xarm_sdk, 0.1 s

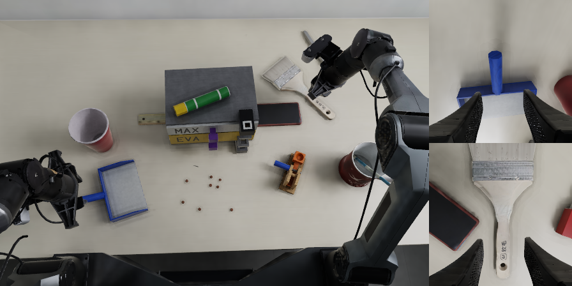R 452 -310 79, 17 15 -97, 67 -74 0, 45. L 178 287 94, 12 -8 -99, 95 30 9, 46. Camera -3 -2 848, 36 -3 -93, -3 -100 2
right.set_servo_cartesian([451.9, -310.3, 78.6, 179.9, -12.9, 42.1])
right.set_gripper_position(387)
left.set_servo_cartesian([177.9, 286.6, 94.4, 174.7, 6.4, 106.8])
left.set_gripper_position(392)

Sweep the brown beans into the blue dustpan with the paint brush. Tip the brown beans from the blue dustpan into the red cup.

right.set_servo_cartesian([451.8, -310.3, 78.6, 180.0, -12.9, 42.0])
right.set_gripper_position(384)
left.set_servo_cartesian([172.9, 288.8, 95.3, 179.4, 3.3, 107.1])
left.set_gripper_position(382)
